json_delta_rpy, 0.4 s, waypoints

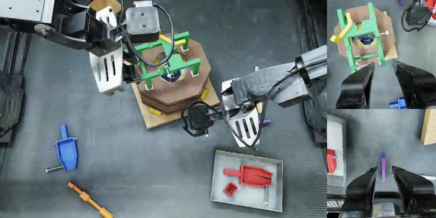R -47 -197 48, 4 -21 -98, 99 17 0, 26. L 13 52 214, 8 -48 -87, -99 -16 0, 32. Camera -247 -8 722, 33 1 -94, 0 -100 0

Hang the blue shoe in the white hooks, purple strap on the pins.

{"right": {"rotation": {"roll": 0.0, "pitch": 0.0, "yaw": -0.1}, "grip": 0.41}, "left": {"position": {"x": -8.2, "y": 48.5, "z": -10.4}, "rotation": {"roll": -1.5, "pitch": 1.7, "yaw": -17.0}, "grip": 0.52}}
